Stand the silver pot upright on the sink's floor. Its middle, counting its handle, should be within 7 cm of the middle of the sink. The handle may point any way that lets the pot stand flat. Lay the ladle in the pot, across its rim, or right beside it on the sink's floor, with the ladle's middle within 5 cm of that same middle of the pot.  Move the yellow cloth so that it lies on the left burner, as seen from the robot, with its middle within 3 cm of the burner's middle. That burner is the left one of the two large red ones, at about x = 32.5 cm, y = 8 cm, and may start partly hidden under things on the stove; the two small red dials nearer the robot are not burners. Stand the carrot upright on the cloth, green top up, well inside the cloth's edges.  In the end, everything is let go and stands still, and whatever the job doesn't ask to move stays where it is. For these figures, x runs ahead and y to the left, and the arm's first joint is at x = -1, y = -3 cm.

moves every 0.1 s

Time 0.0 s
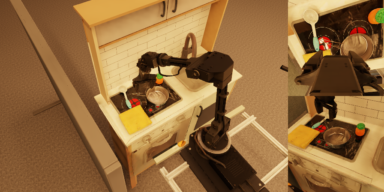C553 R498676395494600500406495467056

R504503497499495495495
R505505491497490491495
R506506489497488489493
R506507490497488488495
R505508488497487487492
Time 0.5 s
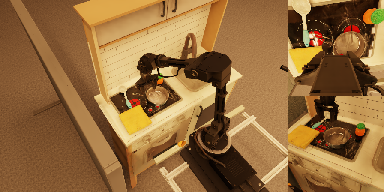C553 R503678394510600500412509453047

R504509488497487487494
R503507489497488488492
R502506490498489489495
R500505491499492492500
R499505493499495494500
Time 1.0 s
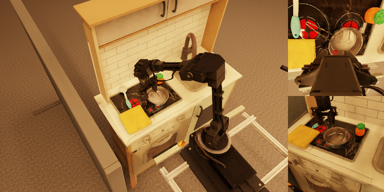C553 R506681392525597502423521440038

R499507493499496495500
R500508493498496495500
R499507494498496496500
R498504495499497497500
R498502495
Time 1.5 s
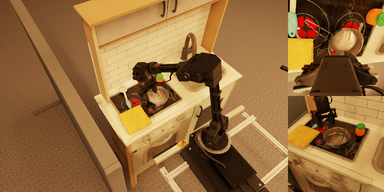C553 R506683392531595504428526436038

R497501494
R497501495
R498501495
R498501495
R498501496
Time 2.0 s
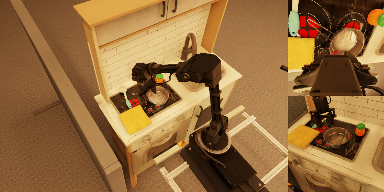C553 R506683391531595504429526435038

R500501497
hold
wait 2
R500509499
R501519498
R501522498
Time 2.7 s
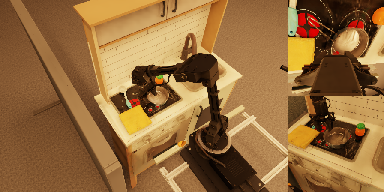C553 R506686390533594503430526433038

R500519498
R500514500
R499510500
R499505501501501501462
R499502501501501501462
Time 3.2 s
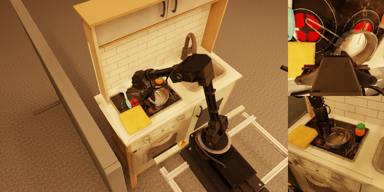C553 R506692389533594502430526434015

R499501501501500501477
R499501501501500501495
R499501501501500501495
R499501501501500501495
R499489502
R500478501
R500473501
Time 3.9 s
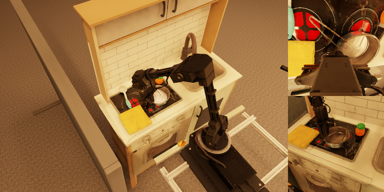C553 R507691389534594502430526434006

R498469501
R498480501
R497489502
R498493501
R499494500
R499494501
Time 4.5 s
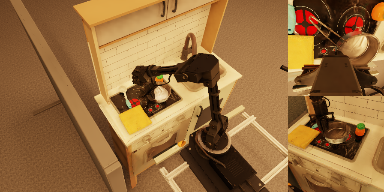C553 R507685389534594502429527435006

R498494501
R499496500
R499497500
hold
hold
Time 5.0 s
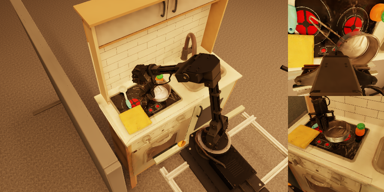C553 R507684389534594503429527435006

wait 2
R511500503500507500495
R521499506500515500495
R528500507500520500495
R534502509499523500495
R534502509499523500495
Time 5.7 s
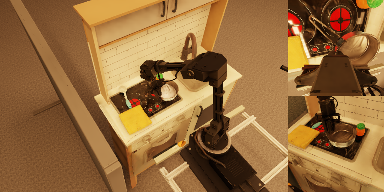C553 R514683391533594497419526448006

R533501509500523500495
R532501508500523500495
R532502509500523500495
R533503509500523500495
R533503508500523500495
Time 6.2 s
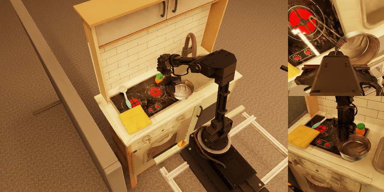C553 R530683396529594484405526483006

R532503509500523500495
R532503509500523500495
R533504509500524499495
R532504509500524500495
R532505510499523500495
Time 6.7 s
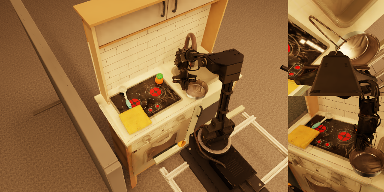C553 R543683400522595476405526515006

R531505510499523500495
R531505511499523500495
R531507511498523499495
R530508512498524499495
R528508512499524500495
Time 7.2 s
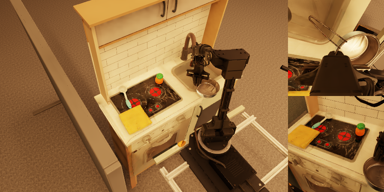C553 R557684407511595471418525551006

R527507513499523500495
R526507513498523500495
R523508515498523500495
R520508517498522500495
R516508519498522500495
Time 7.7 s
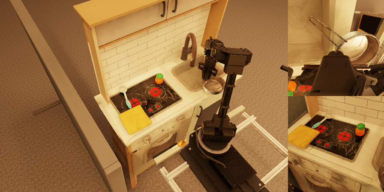C553 R567684416500595469442525577006

R513508521498522500495
R511507522498522500495
R510507523498522500495
R507507524498522501495
R505508525498521501495
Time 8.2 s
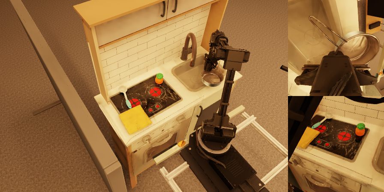C553 R570684429488595472474524593006

R504509525498521500495
R502510524498521500495
R501511522498521501495
R500513520498521501495
R500516517498521500495
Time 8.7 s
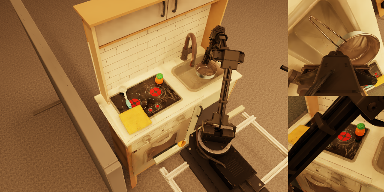C553 R569685441479595478505524597006

R498517515498521500495
R494521510498521501495
R490524506499521501495
R490531504499518500495
R492533500498514500495
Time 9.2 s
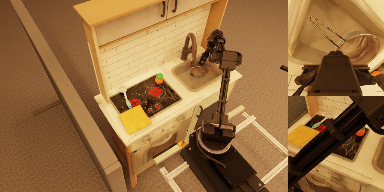C553 R566694447472595488541523589006

R494530499498512501495
R496527498498507501495
R499524498498504500495
R500522497498503500495
R500519497498502500495
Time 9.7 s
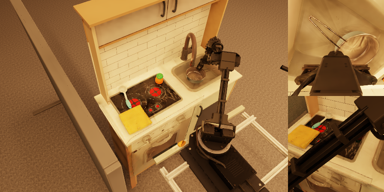C553 R565702447471595489547524585006

R499517498
R499516498
R499515498
R500514498
R500514499
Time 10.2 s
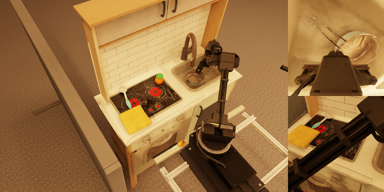C553 R565706447471595488547525584006

R500512498499502501519
R500509498499502501519
R500508499499502500513
R500507499
R500507499
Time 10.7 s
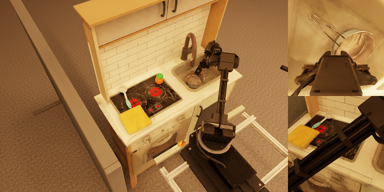C553 R565707447470595488547526584023

R501508499
R501507498
R500503499
hold
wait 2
R500486500
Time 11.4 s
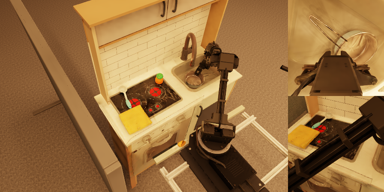C553 R565709446470595488548526584023

R500471501
R501456495501496499500
R503441490501493498500
R504453479501487497500
R506472470501482496500
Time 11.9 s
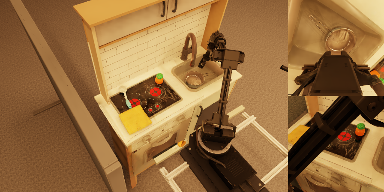C553 R566691440474595484540526588023

R504487480501489498500
R502489481502488497500
R503491471502482496500
R501489466502481496500
R499487467503480495500
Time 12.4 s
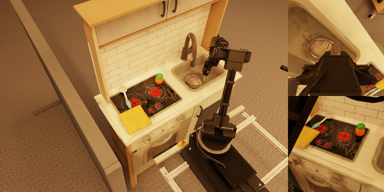C553 R568688426484597479517523596023

R494489468503479495500
R490490469503479496500
R485490472503479496500
R483491474504479496500
R479491477504479496505
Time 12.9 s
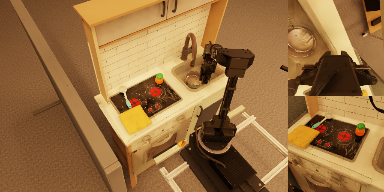C553 R563686412497598480488520597023

R476492478504479496505
R473493481505478497500
R471494483505478497500
R470495486505478497500
R469495487505478498500
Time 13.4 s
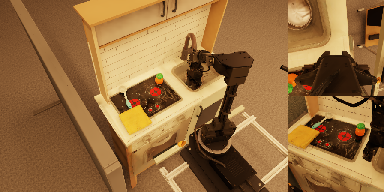C553 R549684402510599488455515588027

R468495488505478498500
R467496488505477498500
R466497490505477499500
R466497490505478498500
R466497490505478498500
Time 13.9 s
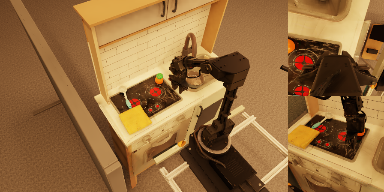C553 R533684398515599500427511567027

R465498490505478499500
R465498492505478500500
R466498492505478500500
R466499493505478500505
R465499494505478500505
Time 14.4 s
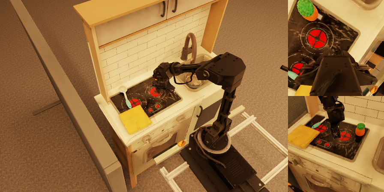C553 R517683394512598514408506540031

R464500495505478500500
R464502495505478500500
R464502495505478501500
R464502495505478501500
R465502496505479501500
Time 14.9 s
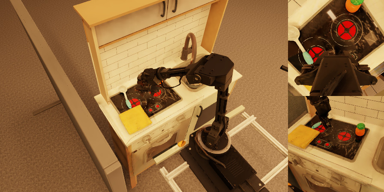C553 R500684393503597525400502506032

R466502496504480501500
R478501497503486500500
R482502498503488500500
R481501499503487500500
R481501498502488500500
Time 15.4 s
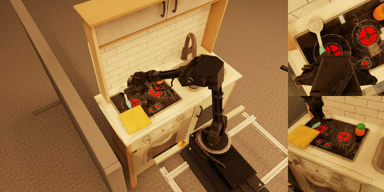C553 R489685392496595530401501484032

R484501498502490500500
R490501498502494500500
R493502499502495500500
R492502499502494500500
R491503499501494500500
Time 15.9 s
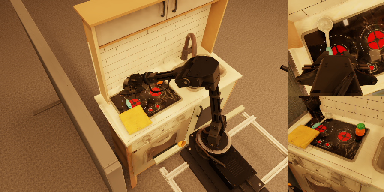C553 R485686392493595531403500477032

R491502500501494500500
R492503499502494500500
R491503499502494500500
R494502499501496500500
R497500500501497500500
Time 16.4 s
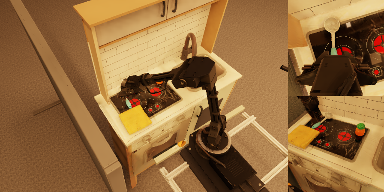C553 R482687392490594532404500471032

hold
hold
hold
hold
R499509499
R499518498
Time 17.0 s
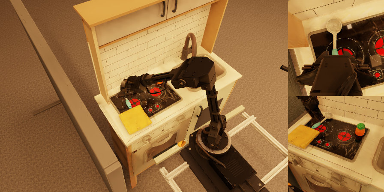C553 R481688392488593533406500467032

R501522496
R502520496
R503515497
R503512497
R503507498499501498468
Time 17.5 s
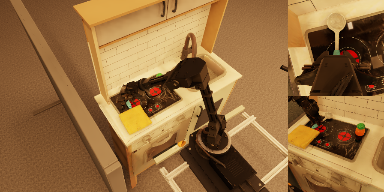C553 R480695392488593534406500466025

R503504498499500498468
R502503499499500499483
R503502499499501499484
R503503499499501499484
R503502499500501499484
R503491499
R501480499
R501475499
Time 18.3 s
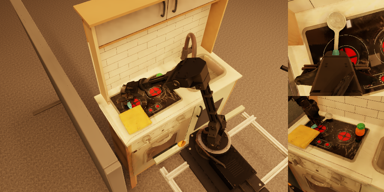C553 R481693391491594532406502467017

R499471501
R498479501
R498489501
R498494500
R498494500
R498493500
